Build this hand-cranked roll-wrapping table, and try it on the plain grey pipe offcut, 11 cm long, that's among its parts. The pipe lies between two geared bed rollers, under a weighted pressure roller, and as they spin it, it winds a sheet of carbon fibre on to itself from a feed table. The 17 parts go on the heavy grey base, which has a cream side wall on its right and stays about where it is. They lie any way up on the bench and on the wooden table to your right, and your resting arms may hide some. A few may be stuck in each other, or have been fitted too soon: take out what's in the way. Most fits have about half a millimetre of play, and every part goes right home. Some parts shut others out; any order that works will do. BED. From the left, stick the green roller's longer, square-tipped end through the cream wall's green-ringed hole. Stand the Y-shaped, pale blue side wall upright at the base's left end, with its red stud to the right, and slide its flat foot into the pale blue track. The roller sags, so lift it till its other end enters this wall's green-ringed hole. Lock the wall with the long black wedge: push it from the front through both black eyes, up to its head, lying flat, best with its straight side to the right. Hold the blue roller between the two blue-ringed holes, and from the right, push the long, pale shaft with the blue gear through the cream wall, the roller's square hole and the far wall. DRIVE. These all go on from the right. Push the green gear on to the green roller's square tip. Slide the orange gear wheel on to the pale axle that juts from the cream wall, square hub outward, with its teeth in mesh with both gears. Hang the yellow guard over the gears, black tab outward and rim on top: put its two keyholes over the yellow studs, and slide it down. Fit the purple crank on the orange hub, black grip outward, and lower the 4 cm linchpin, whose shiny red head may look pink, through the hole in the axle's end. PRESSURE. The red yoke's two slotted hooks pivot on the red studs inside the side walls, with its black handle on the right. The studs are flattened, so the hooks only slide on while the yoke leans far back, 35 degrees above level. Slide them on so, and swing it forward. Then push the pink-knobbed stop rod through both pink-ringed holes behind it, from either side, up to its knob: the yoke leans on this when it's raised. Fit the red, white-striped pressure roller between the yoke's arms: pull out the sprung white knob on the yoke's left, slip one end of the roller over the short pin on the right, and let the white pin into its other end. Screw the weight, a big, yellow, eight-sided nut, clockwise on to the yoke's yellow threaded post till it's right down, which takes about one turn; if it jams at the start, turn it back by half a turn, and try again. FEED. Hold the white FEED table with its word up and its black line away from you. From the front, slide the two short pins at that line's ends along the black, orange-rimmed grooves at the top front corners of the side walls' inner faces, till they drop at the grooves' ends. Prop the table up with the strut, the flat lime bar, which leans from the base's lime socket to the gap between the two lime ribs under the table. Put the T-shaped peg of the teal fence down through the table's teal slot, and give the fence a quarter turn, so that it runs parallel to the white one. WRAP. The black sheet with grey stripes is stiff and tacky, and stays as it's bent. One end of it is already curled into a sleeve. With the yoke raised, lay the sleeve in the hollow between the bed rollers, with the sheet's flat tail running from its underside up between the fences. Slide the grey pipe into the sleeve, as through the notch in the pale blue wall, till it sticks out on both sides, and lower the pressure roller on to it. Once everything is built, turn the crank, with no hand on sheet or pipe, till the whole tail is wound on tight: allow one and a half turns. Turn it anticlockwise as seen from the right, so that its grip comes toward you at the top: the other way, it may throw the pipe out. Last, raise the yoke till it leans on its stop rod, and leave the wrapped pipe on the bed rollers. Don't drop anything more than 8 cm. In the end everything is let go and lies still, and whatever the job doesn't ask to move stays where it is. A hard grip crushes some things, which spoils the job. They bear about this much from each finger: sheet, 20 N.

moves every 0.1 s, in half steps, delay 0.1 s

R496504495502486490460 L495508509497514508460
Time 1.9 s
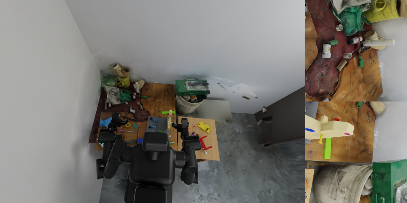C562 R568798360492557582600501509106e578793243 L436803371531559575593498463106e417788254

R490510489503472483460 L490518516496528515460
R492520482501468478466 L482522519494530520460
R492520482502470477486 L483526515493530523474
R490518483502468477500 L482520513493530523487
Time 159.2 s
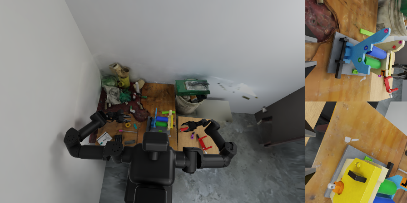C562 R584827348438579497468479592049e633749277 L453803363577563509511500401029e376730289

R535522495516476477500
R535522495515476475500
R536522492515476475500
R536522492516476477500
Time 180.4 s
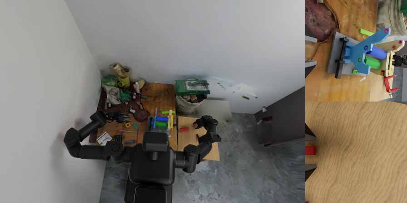C562 R626863364476597492530499405037e610765309 L453803363577563509511500401030e376730289

R491502509502500504463
R491498509502502504463e492492517
R498498505500500500477
R497500503500500500485
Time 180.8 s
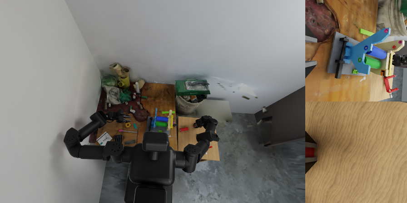C562 R625863365476597493529500404016e607764312 L453803363577563509511500401030e376730289

R495500504501500502485
R495498504501498502485
hold
hold
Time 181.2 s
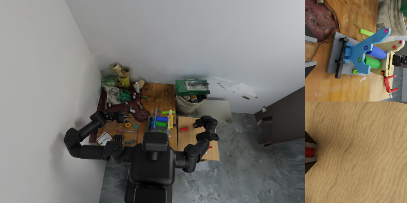C562 R625863365475597493530500405016e607764313 L453803363577563509511500401030e376730289

hold
hold
R501476502502496504490
R498474501503498501490
R503460503507498497490e554536393
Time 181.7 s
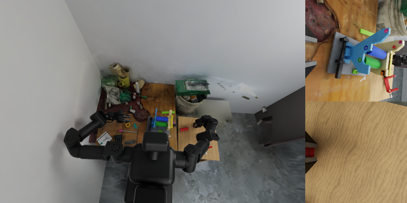C562 R625859367474596493531501405016e609765309 L453803363577563509511500401030e376730289

R492470488517484499490e548524403
R490478489525474502490
R491486491525472502490
R492486493524474500490
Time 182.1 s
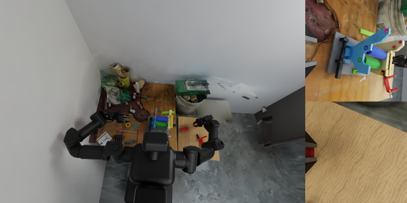C562 R622854366474596505545517412016e618768294 L453803363577563509511500401030e376730289

R492484493524474500490
R492484493525472502490
R492484493525472502490
R493484494525474502490
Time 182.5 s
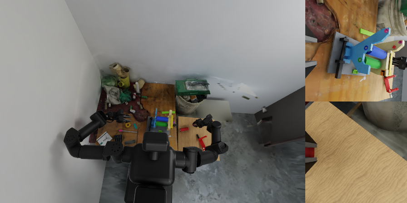C562 R620850366470594518560533428016e622765287 L453803363577563509511500401030e376730289

R493484494525474502490
R492482493524474500490
R490482493524474500490
R490484493525472502490
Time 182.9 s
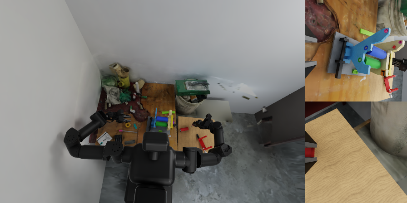C562 R617847366464589530572546448015e626762282 L453803363577563509511500401030e376730289

R490484493525472502490
R490482493524474500490
R490484493524474500490
R490484493525472502490
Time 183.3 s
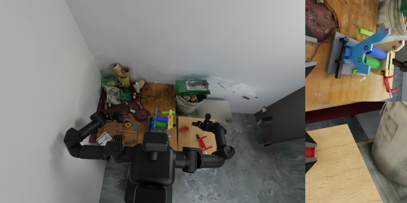C562 R615843366456581539579555474015e629758277 L453803363577563509511500401030e376730289

R490486492525472502490
R488488492524474500490
R487488491524474500490
R487486491525474502490
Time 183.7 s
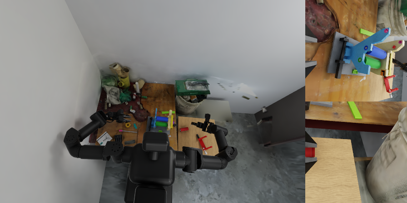C562 R612839366447572545581559502015e631755273 L453803363577563509511500401030e376730289

R489488490525472502490
R489488490522472501490
R488488492522474501490
R489486494525474502490e497510488
